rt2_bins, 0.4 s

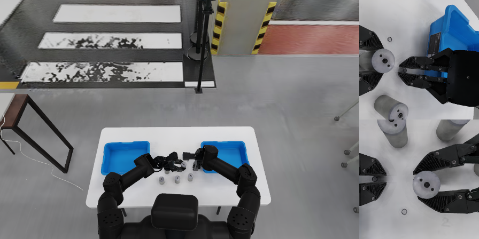R 483 -136 15, 0 18 -98, 100 1 0, 11. L 490 -56 33, 14 -75 -64, -98 -18 0, 35. Camera -91 -1 1458, 56 -2 -83, -1 -100 1

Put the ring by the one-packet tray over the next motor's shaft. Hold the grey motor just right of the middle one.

0 129 149 174 126 127 114 243 128 128 128 128 128 128 189
